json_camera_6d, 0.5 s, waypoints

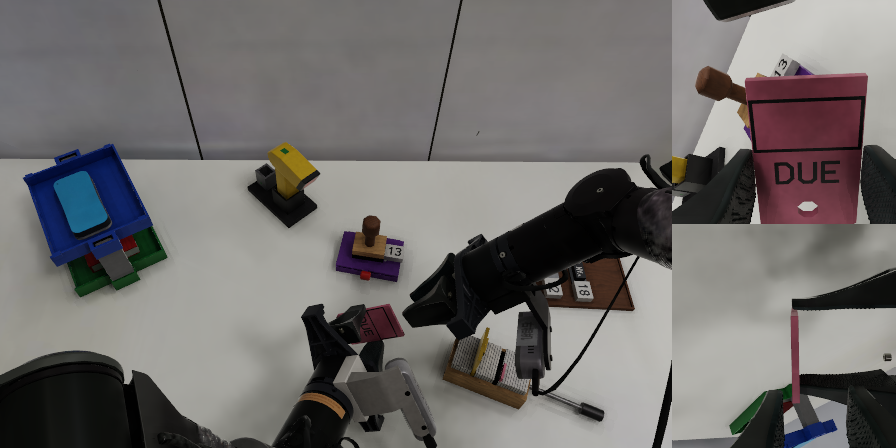R 96 95 614, -70 47 54, -33 47 -82, 26. L 35 129 656, 35 -45 82, 43 86 29, 45. Camera 688, 0 -59 -80
{"right": {"position": [0.096, 0.095, 0.614], "rotation": [0.636, 0.752, 0.171, -0.329, 0.465, -0.822], "gripper": 0.026}, "left": {"position": [0.035, 0.129, 0.656], "rotation": [0.831, -0.249, -0.497, 0.429, 0.855, 0.290], "gripper": 0.045}}

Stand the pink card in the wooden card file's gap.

{"right": {"position": [0.096, 0.093, 0.621], "rotation": [0.633, 0.757, 0.161, -0.346, 0.463, -0.816], "gripper": 0.026}, "left": {"position": [0.037, 0.128, 0.653], "rotation": [0.829, -0.245, -0.503, 0.431, 0.853, 0.295], "gripper": 0.040}}
